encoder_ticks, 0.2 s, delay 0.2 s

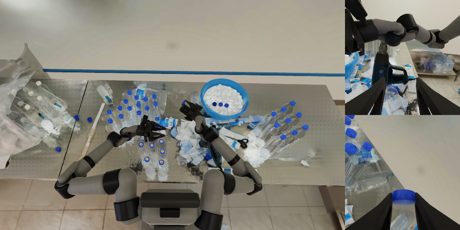R joints -15 50 -20 -137 9 30 -9, 546 -80 289, 83 51 -21, 52 -58 63, 28. L joints -19 73 -30 -129 66 -5 -59, 367 37 288, -7 -100 4, -99 8 13, 39. Camera -90 3 1229, 51 -1 -86, 1 -100 2
1874,2622,1825,493,2153,2387,1944,28,1833,2882,1703,584,2800,1988,1379,39

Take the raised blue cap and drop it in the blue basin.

1777,2627,1819,575,2187,2521,1866,17,1833,2888,1706,577,2800,1981,1389,40
